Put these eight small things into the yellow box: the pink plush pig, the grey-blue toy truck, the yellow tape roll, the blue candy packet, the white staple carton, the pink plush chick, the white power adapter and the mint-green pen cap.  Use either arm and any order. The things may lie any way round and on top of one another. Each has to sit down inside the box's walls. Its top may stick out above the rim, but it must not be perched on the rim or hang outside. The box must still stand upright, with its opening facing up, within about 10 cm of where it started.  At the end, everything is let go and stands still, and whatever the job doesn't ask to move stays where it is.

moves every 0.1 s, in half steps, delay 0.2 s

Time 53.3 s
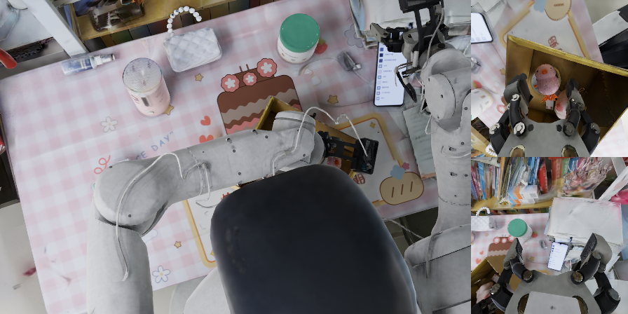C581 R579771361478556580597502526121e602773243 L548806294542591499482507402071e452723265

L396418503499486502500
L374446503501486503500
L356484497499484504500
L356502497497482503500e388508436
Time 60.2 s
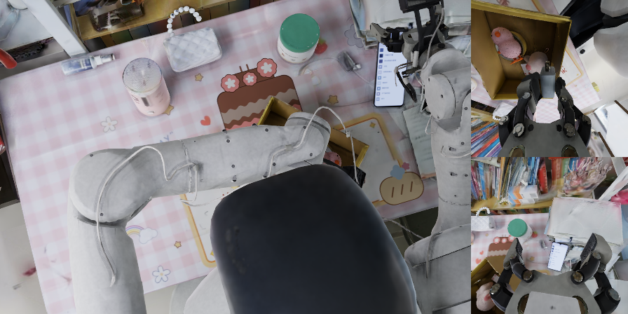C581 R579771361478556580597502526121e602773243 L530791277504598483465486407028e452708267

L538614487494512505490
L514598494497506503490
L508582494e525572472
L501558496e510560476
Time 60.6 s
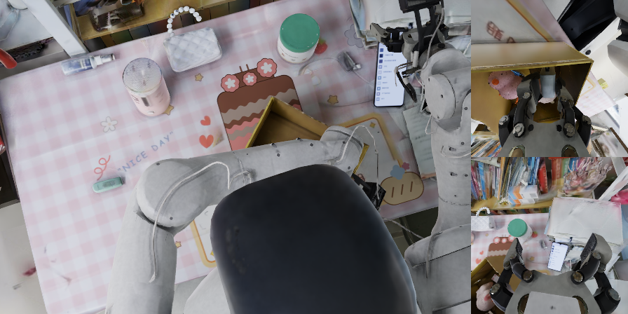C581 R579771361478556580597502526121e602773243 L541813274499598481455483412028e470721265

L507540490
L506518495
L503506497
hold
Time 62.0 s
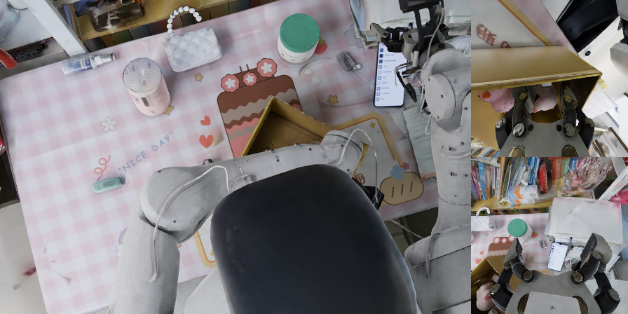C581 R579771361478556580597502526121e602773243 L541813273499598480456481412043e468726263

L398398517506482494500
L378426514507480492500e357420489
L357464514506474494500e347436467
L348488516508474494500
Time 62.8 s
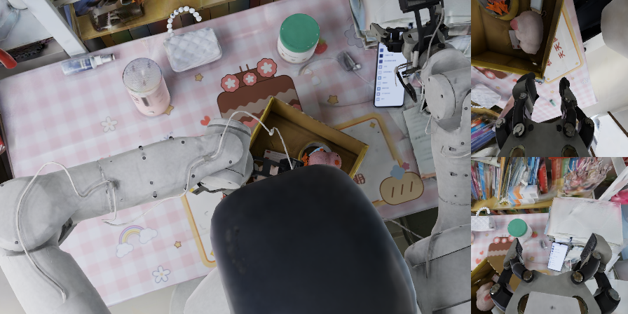C581 R579771361478556580597502526121e602773243 L497790279514598490484492402043e418707254

L358546504502468492500
L358548504502468492500e431526384
L356550505504470493500e447524389
L355548507505470491500
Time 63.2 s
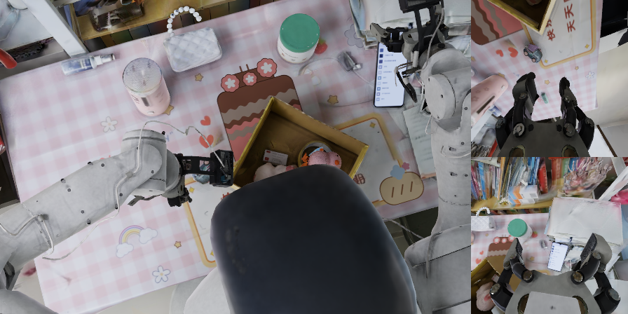C581 R579771361478556580597502526121e602773243 L468798281522598497504496400043e399710234

L357546508502474492500
L355548509502474494500
L372542508501478496500
L387536505501484498500
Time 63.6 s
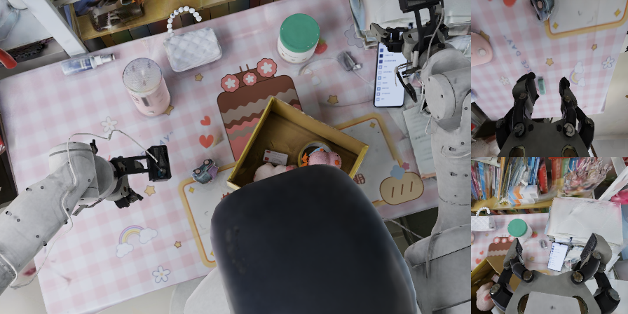C581 R579771361478556580597502526121e602773243 L440808283528596505521499402043e391713216

L420524507503490499500
L442518505501492498500
L472508502
L487502500
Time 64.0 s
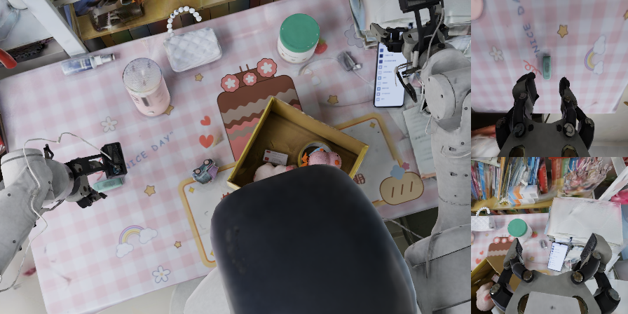C581 R579771361478556580597502526121e602773243 L421814284529595508530499405043e390714211

hold
hold
L503512503502500501506
L505524504502500501506
L513546504
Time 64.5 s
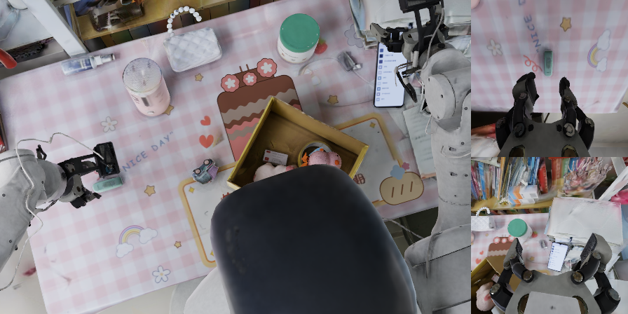C581 R579771361478556580597502526121e602773243 L418815284529595509531499405044e390715211

L519562506
L520564502
L516556501
L510538501e511510526
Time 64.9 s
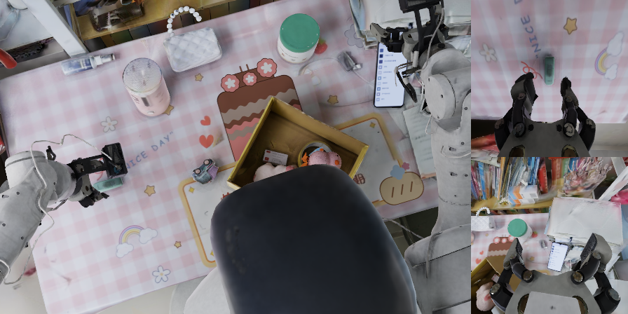C581 R579771361478556580597502526121e602773243 L421824286529595510531500405049e392718215

L506526500e508502521
L499510502
L499502504
L499500504
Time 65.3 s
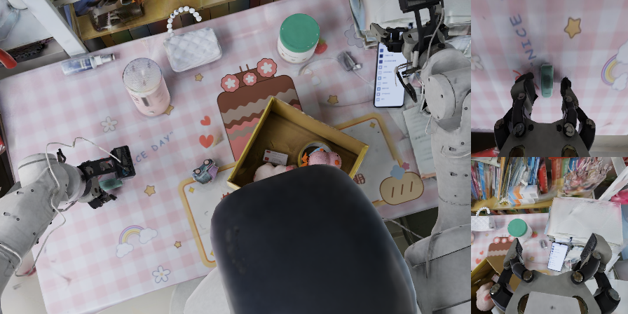C581 R579771361478556580597502526121e602773243 L424831285529595509531499405049e394721219

hold
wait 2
L499500502500500500460
L499498502500500500460
L499498502500500500462
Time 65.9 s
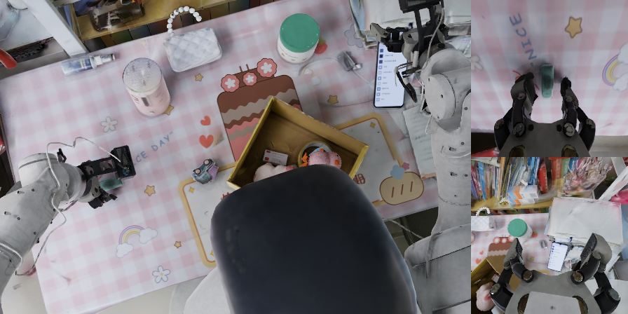C581 R579771361478556580597502526121e602773243 L423831286529595509531499405043e394721219

L500500500500500500479
L500500500500500500479
L500500500500500500479
hold
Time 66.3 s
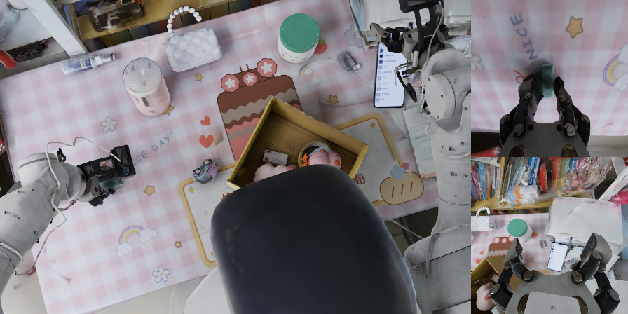C581 R579771361478556580597502526121e602773243 L423831286529595509531500405022e394721219

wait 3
L500480500
L500460500
L507422504502504501490
L517396507506510502490
L554382521511516504490
L586384527513520506490
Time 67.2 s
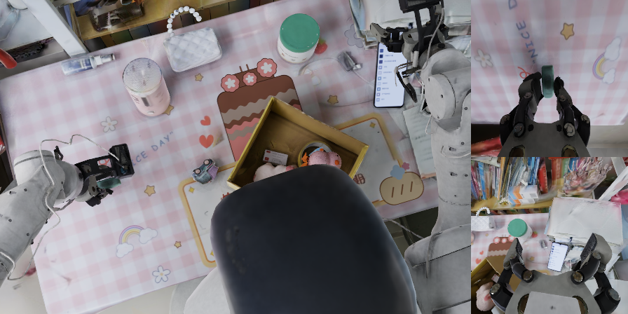C581 R579771361478556580597502526121e602773243 L424821285529595508530499404022e392717217

L621406536513526504490
L634430540515528505490
L649456538515532505490
L652470537517532507490
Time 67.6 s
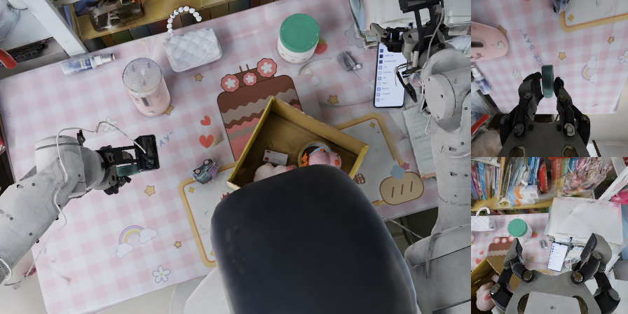C581 R579771361478556580597502526121e602773243 L442802291526596512516508402022e392710219

L654478537517532507490
L654480537515534507490
L652482537515532507490
L649482540517530507490
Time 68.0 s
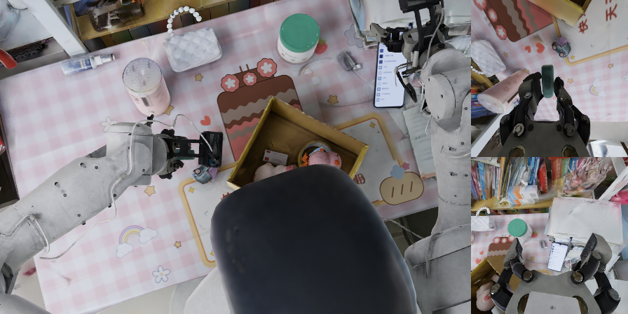C581 R579771361478556580597502526121e602773243 L471797298524596517494519402022e401711236

L649482540517530507490e600526582
L648482542515528507490e609526574
L646498535511524504490
L640514535511522505490
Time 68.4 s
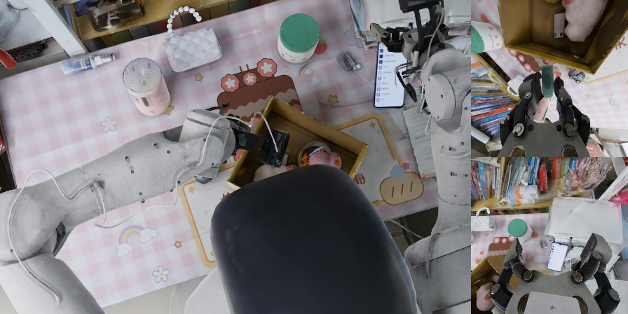C581 R579771361478556580597502526121e602773243 L501793306523595522472528408022e419715254

L599554525507516504490
L567588514505512504490
L524616505501506503490
L508622496
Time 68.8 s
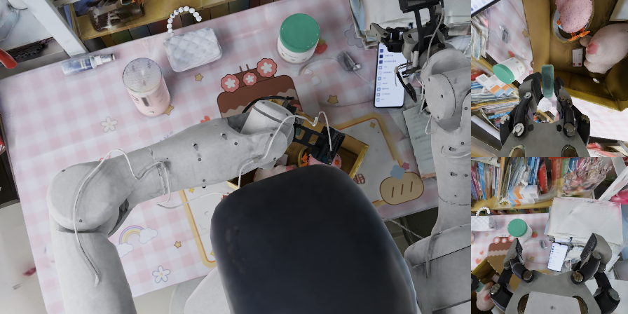C581 R579771361478556580597502526121e602773243 L525799312524594526458534416022e440720263

L493608496
L497590495
L501560498
L499544497
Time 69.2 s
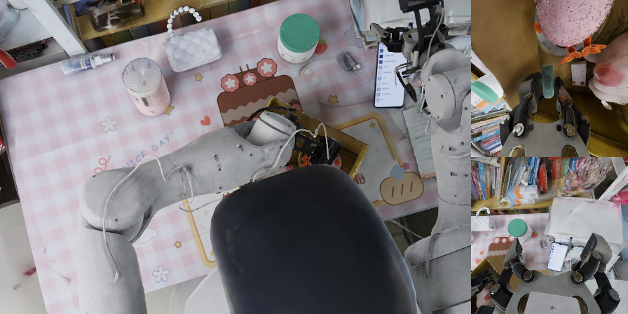C581 R579771361478556580597502526121e602773243 L527820312524594526456534417022e448730262

L500522500e507520490
L499510497e502516492
hold
hold
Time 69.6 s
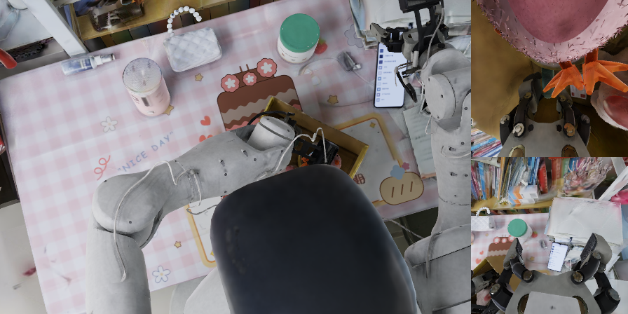C581 R579771361478556580597502526121e602773243 L527828312523594526456534417022e451734260

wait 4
L500498500500500500515
L500498500500500500515
L500482500500500500513
L499466502
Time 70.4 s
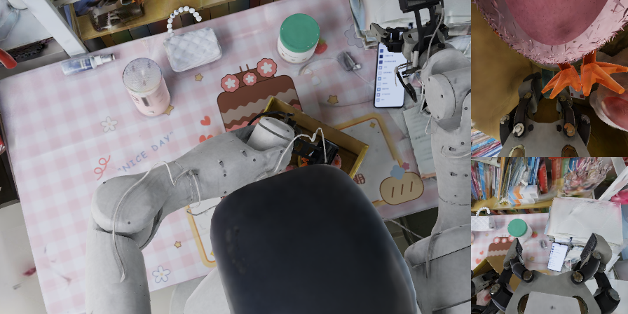C581 R579771361478556580597502526121e602773243 L527828312524594526457534417028e450735260

L499428502498494499500
L497400501497490497500
L491372501494474492500
L480362498489458488500
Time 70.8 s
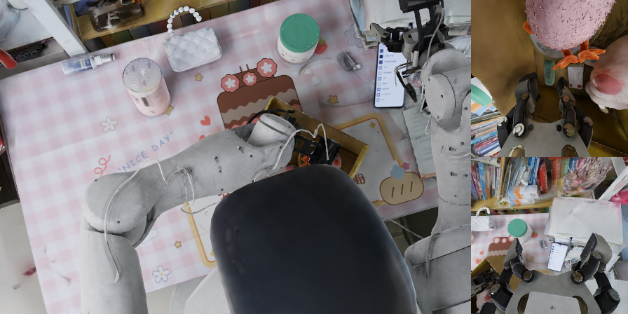C581 R579771361478556580597502526121e602773243 L527819311522594525459532414036e447732260

L461368490486448483500e433486486
L443382482484444483500e424490476
L418426468481442481500
L402458463483442482500
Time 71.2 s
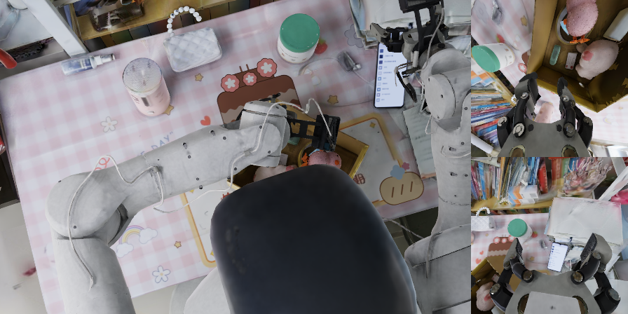C581 R579771361478556580597502526121e602773243 L520794309522595523491525404036e435727259

L385502458481438481500
L385526454479436481500
L387554452478438483500e413514408
L393566454482444484500e429512407
